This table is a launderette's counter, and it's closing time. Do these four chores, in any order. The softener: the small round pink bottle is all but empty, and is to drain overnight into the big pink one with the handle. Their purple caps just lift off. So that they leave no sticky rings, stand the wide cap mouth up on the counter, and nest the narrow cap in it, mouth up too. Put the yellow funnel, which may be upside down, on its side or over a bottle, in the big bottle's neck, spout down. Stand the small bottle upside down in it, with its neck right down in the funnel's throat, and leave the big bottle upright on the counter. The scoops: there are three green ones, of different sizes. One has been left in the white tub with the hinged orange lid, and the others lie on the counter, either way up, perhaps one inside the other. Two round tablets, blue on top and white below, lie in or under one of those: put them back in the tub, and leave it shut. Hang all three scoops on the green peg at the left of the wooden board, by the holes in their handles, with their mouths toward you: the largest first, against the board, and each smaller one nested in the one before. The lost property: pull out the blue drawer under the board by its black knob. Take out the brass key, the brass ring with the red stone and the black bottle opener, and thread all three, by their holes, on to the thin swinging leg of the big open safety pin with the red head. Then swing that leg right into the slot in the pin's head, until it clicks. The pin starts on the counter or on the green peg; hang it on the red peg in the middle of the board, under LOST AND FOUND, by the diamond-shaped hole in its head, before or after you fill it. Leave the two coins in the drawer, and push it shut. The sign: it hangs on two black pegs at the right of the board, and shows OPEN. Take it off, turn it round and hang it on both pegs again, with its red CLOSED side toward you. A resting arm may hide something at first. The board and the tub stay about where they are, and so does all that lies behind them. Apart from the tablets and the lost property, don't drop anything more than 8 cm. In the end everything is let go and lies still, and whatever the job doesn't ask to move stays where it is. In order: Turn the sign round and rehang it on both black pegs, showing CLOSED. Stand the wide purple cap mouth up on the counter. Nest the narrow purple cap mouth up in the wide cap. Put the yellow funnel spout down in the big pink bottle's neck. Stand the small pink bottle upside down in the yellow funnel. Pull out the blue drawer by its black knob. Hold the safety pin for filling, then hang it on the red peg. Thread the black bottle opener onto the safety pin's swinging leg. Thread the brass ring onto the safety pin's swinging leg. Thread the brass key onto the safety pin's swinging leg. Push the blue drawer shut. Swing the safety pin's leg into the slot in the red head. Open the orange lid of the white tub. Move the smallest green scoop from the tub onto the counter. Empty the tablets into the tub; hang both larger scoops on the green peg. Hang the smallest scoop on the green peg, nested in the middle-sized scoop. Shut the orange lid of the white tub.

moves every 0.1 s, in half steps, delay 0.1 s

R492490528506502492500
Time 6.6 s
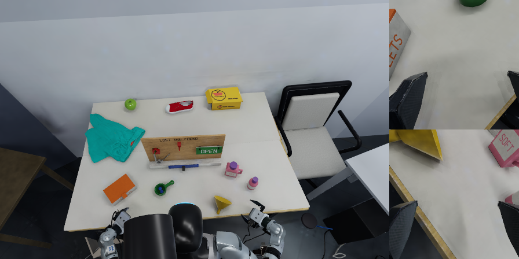C557 R565784319442548565556466575081e569749253 L426786313546554570579512439080e430750242

R483480555513504485500
R476474573517504479500
R481482551513502485500
R481482549513504485500
R479478559515504481500
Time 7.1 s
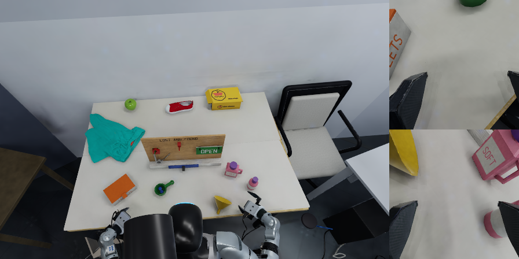C557 R562780331450547572555453569081e569750256 L426786313546554570579512439080e430750242

R474474569517504477500
R472472569519504475500
R470472568519506475500
R473472561517506477500
R471472559519506475500
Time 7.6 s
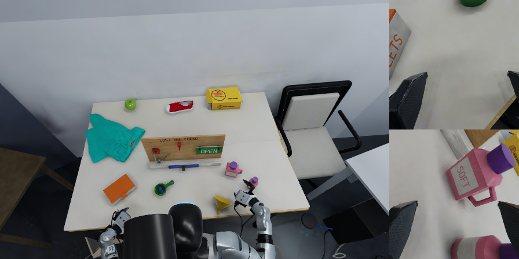C557 R556774346460544581548435559081e570752262 L426786313546554570579512439080e430750242

R467468562522506471500
R471474551519506475500
R469472546519506475500
R463468550522508471500
R468470542519504477500
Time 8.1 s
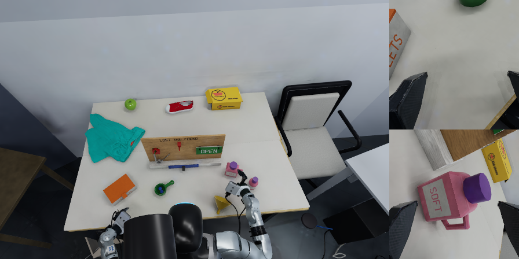C557 R549768358472537588538419546081e569754271 L426786313546554570579512439080e430750242

R468470538521506475500
R462464542526508471500
R448452543530508466500
R446454535530510466500
R445454525530510466500
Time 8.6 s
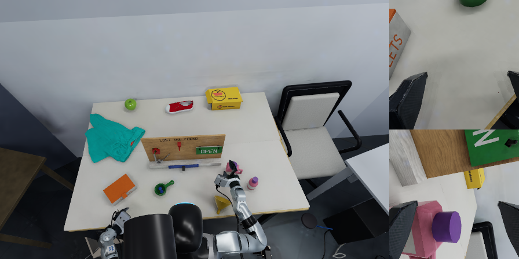C557 R540761367483527595521407530081e566757282 L426786313546554570579512439080e430750242

R443450519532510464500
R455460516526506471500
R469472514519504481500
R483482515513504489500
R485480515511502491500
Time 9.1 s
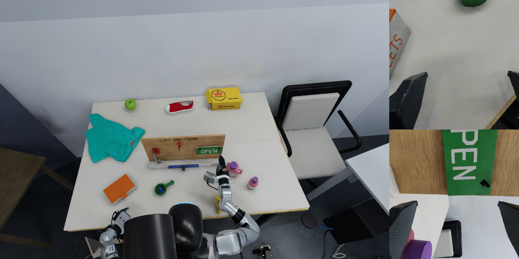C557 R531755371492515599506401515081e561759291 L426786313546554570579512439080e430750242

R485480513511502491500
R485480513510500493500
R485480513510502493500
R487478513510500495500
R489478509510500495500
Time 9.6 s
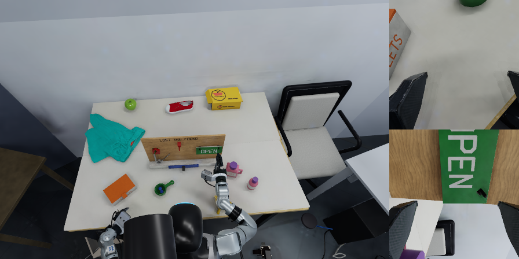C557 R529754374494512599501401512081e559759294 L426786313546554570579512439080e430750242

R494482506508500496500
R492480502508498498500
R492478502508498500500
R492478502508498500500
R494478502508498500500
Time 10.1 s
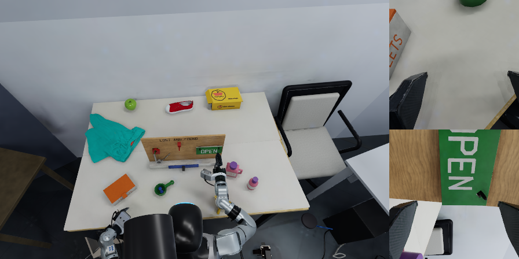C557 R529755374494512599500401512081e558759295 L426786313546554570579512439080e430750242

R494482502506498498500
R496486502
R498492500
hold
hold
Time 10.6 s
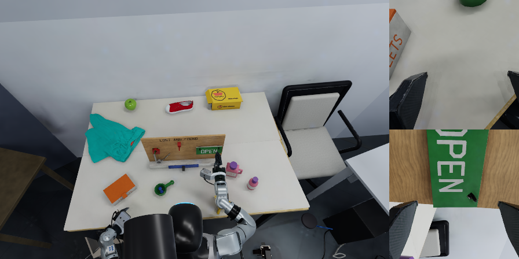C557 R528752375493509599500400509081e558759296 L426786313546554570579512439080e430750242

hold
hold
R499504518498502500500
R498506534
R500510536496504500500
R502514530494504500500
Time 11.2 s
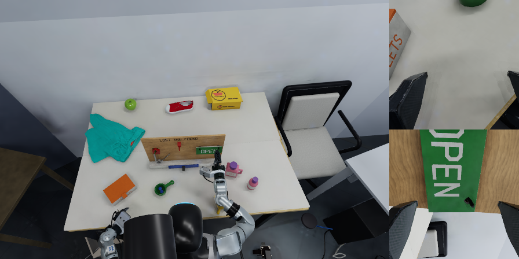C557 R528752379494509599499400509081e557758298 L426786313546554570579512439080e430750242

R503510526
R501510524
R499510518
R501506518
R499506518
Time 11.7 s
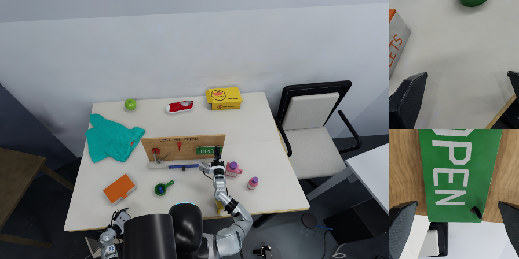C557 R528753383496510599498401510081e555757301 L426786313546554570579512439080e430750242

R499504518
R499504516
R499504512
R500504506
R498502504498500504471
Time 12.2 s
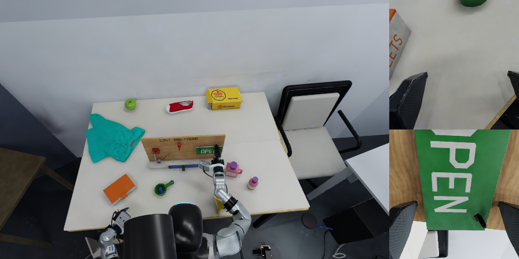C557 R528754386496510599498401510081e554757303 L426786313546554570579512439080e430750242

R498500502500500504471
R500500502500500502484
R500500502500500502490
R500500502500500502490
R500500502500500502490
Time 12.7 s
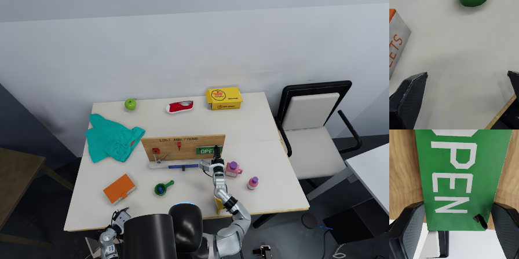C557 R528754386496510599498401510062e553757303 L426786313546554570579512439080e430750242

hold
hold
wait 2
R501494482 L512488505502506496500
R502488466 L524476509506512492500
R501482452 L533466514509516488500
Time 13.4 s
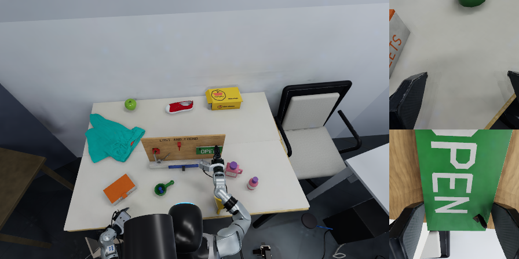C557 R528753384495511599500401511062e554757302 L428785313548553569577511437080e429750242

R501482450 L535462516511516487500
R500482458 L535462514511518487500
R500484466 L537462514511518487500
R493490474494488506490 L537462514509518486500
R487496477487478515490 L537462514509518484500
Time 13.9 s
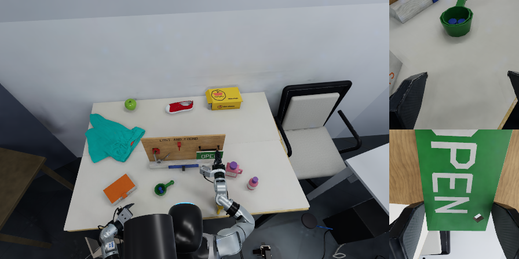C557 R529750376494512599500401512062e558757298 L435778316561544566570510429080e428751244

R479498479481470523490 L537464514509518484500
R475498479479468527490 L537464514509518484500
R477498479479468527490 L537464512509518486500
R477498479479468527490 L537462512509518486500
R477498479479466525490 L537462512509518486500
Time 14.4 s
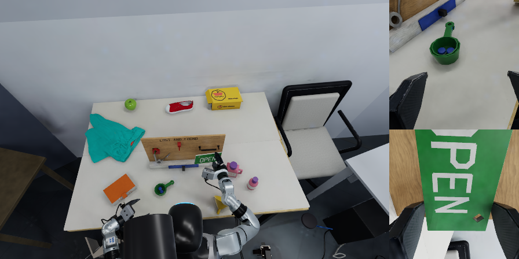C557 R525750372470524592514405529062e562755295 L442771319573534560561508421080e426751248

R479498477479466525490 L537462512509518486500
R483502479477468525490 L535464512509518486500
R483502479479470527490 L535464512509518486500
R483502479479470527490 L536464510509518486500
R483502477477468525490 L538462510509518486500
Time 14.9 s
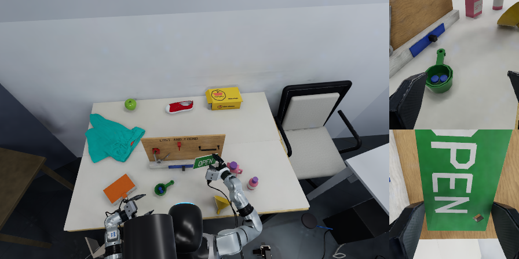C557 R520748368444528578522415547062e564754294 L449764321582523552552508415080e425753253

R481504477477468525490 L538462510509518484500
R479500477477468527490 L538462510509518484500
R477498475479468527490 L536464510509518486500
R477496473479468527490 L536464510509518486500
R476496471479468527490 L536464510509520486500
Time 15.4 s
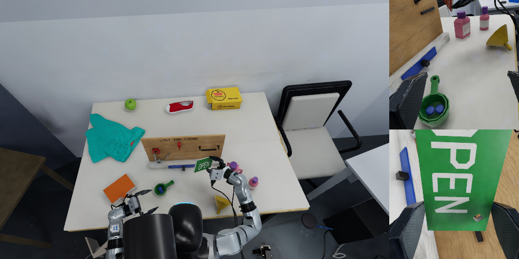C557 R516748364422527557524429566062e563754296 L456756324590511543542510410080e424754259

R474494469477468527490 L538464510507520486500
R470494464477468527490 L536464510507518486500
R468494464477468527490 L534466510507518486500
R466494462477468527490 L534464510509518486500
R466496460477466527490 L534464510507518486500
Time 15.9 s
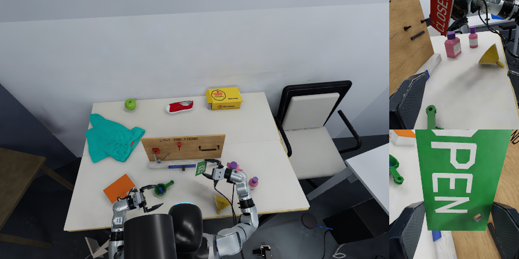C557 R509747357407518533519445582062e560755298 L464749326595501530530513405080e424756266

R464496458477466527490 L534466510507518486500
R464494458479466527490 L534466510507518486500
R462492456479468527490 L534466510507518486500
R460492454477468527490 L534466510507518486500
R453492445477468525490 L538468510507516486500
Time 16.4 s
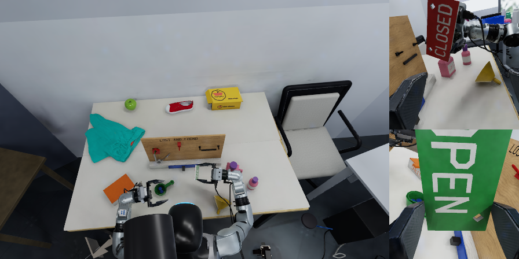C557 R501745349400502509507462592062e556757300 L471742329598491518519517403080e425757275

R451492443479470523490 L538472508505514488500
R461492452485476517490 L530478506502510492500e503496526
R466494458487480511490 L524482503502508496500e501494520
R470496462489484509490 L520484503502506496500
R472498462491486510490 L518484503504506494500
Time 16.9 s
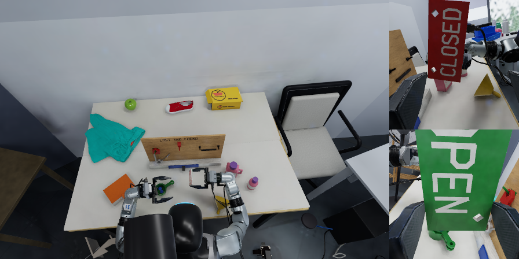C557 R493743341401490493496472596062e552760300 L477738330598486512514518403080e427758280

R476498469492490508490 L516486501504506496500
R479498473494490506490e504502494 L514486503504506496500
R481498477494492506490e504500496 L510488503
R485500477494492506490 L510488503
R485496479496492508490 L510490503
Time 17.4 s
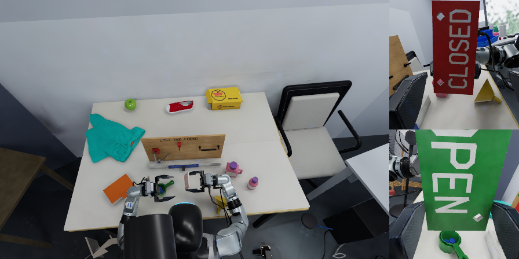C557 R489743337402486489493476597062e552761299 L479737331598484509512518402080e428758282

R485498479494492506490 L510488501504504498500
R487498481496494506490 L510488499504504498500
R493500484496496504490 L508490500
R495502488496496502490 L506490500
R497502490 L506490500
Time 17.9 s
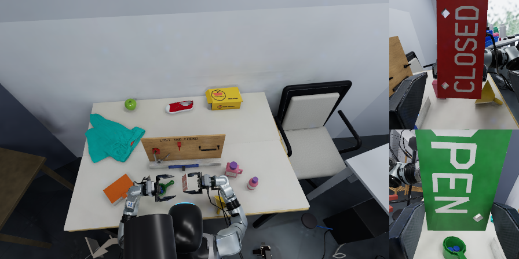C557 R488742335402484487491477597062e551761299 L480737331598483509512518402080e428758283

R498502492 L506492498
R498500492 L504492498
R498500492 L504494498
R498500494 L502496498
R498502496
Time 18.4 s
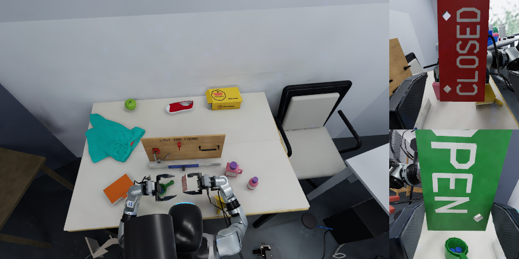C557 R487742334402484486490478597062e551761299 L480736331598483508511519403080e428758283

hold
hold
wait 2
L518496503
L532494504
L538494506
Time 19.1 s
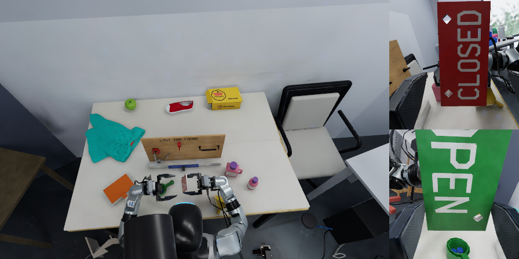C557 R487742334402483486490478597062e551762299 L483734331598481507510519402080e429758284

L534500506
L524502505
L518504505
L516504505502496502500
L518502505
